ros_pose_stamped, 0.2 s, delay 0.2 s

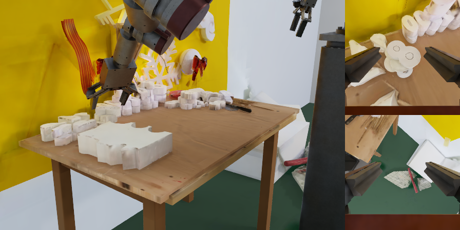R 308 -485 263, 28 0 -96, 59 -79 17, 82. L 578 278 75, 62 -24 -75, -36 -93 0, 82. Camera -249 957 366, 61 -74 -29, -77 -64 0
right_pose: {position: {x: 0.3078, y: -0.4846, z: 0.2625}, orientation: {x: 0.936, y: 0.323, z: 0.133, w: 0.046}}
right_gripper: {position: 0.0822}
left_pose: {position: {x: 0.5779, y: 0.2784, z: 0.0754}, orientation: {x: 0.920, y: -0.171, z: 0.347, w: 0.065}}
left_gripper: {position: 0.0819}

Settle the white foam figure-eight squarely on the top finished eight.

right_pose: {position: {x: 0.3078, y: -0.4845, z: 0.2625}, orientation: {x: 0.936, y: 0.323, z: 0.132, w: 0.046}}
left_pose: {position: {x: 0.5805, y: 0.2754, z: 0.0729}, orientation: {x: 0.919, y: -0.172, z: 0.349, w: 0.066}}
left_gripper: {position: 0.0826}
